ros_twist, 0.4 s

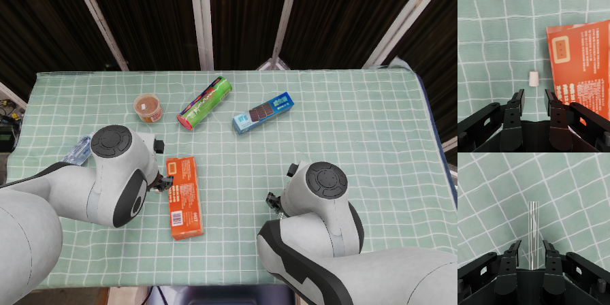R 361 -168 70, 0 0 -100, -38 -93 0, 30. L 420 201 72, 0 1 -100, -1 -100 -1, 29. Camera 233 2 844, 36 -1 -93, 2 -100 2

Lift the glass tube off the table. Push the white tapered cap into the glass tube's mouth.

right_twist: {linear: {x: -0.001, y: 0.000, z: 0.000}, angular: {x: 0.00, y: 0.00, z: 0.00}}
right_gripper: {position: 0.030}
left_twist: {linear: {x: -0.001, y: 0.000, z: -0.001}, angular: {x: 0.00, y: 0.00, z: 0.00}}
left_gripper: {position: 0.030}
